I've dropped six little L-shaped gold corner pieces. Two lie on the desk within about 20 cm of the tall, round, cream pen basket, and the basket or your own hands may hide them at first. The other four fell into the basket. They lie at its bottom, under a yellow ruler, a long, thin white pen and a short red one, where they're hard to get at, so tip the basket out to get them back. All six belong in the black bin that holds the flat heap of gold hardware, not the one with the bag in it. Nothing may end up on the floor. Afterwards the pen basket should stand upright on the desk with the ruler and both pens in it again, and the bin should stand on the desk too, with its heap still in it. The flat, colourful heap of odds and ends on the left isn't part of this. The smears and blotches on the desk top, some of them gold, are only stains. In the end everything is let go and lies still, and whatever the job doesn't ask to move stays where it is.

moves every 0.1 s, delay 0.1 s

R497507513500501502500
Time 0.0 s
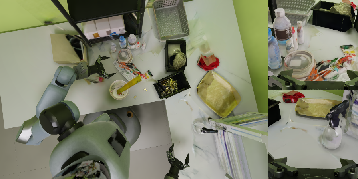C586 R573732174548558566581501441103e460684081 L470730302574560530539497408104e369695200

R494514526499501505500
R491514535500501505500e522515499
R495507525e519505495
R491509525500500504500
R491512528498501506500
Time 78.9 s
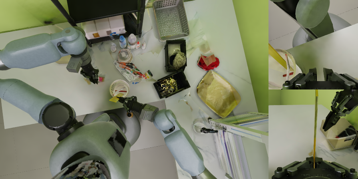C586 R475709249420548536533485593003e581654148 L446708268508590457402515514015e355631275

hold
hold
hold
hold
R499500500500499500540
R499500500500500500540
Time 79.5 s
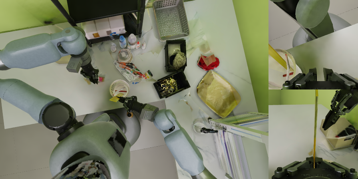C586 R475709250420548536533485593009e581655148 L446708268508590457402515514015e355631275

R500500500500500500539
R500500500500500500520
R500500500500500500508
hold
hold
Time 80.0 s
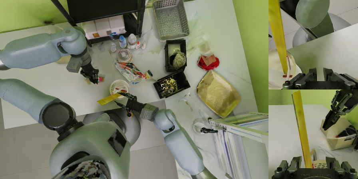C586 R475709250420548536533485593048e581654147 L446708268508590457402515514015e355631275

hold
hold
R512493495
R524486490
R530481489
R528480488
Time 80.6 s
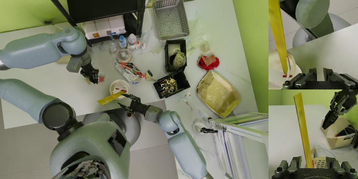C586 R482705247420548535533486593048e581651141 L446708268508590457402515514015e355631275

R525473489
R523466491e497491476
R521459492e497492478
R520457492
R512474496
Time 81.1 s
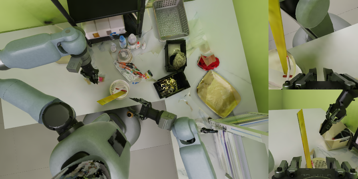C586 R494688241420548535532486594048e580646131 L446708268508590457402515514015e355631275

R504492500
hold
hold
hold
hold
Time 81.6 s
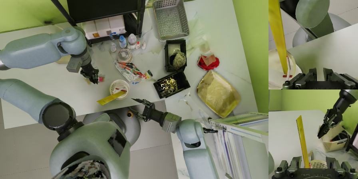C586 R495686241420548536533485593048e580644129 L446708268508590457402515514015e355631275

hold
hold
hold
hold
hold
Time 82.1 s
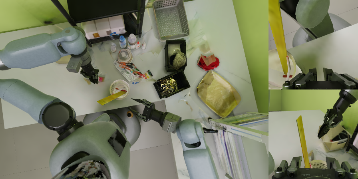C586 R495686241420548536533485593048e580644129 L446708268508590457402515514015e355631275

hold
hold
hold
hold
hold
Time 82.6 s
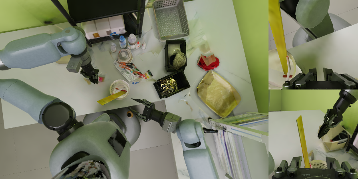C586 R495686241420548536533485593048e580644129 L446708268508590457402515514015e355631275

done
